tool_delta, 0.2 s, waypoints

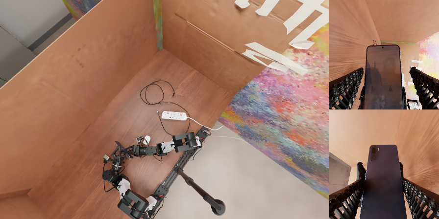R -244 1143 38, -100 9 -2, 9 99 -7, 77. L -288 1141 53, 17 8 98, -6 -99 9, 97. Camera 1314, 1 96 28, 100 -1 0

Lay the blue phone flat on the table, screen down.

R500495500502500500489 L500500500500500500501
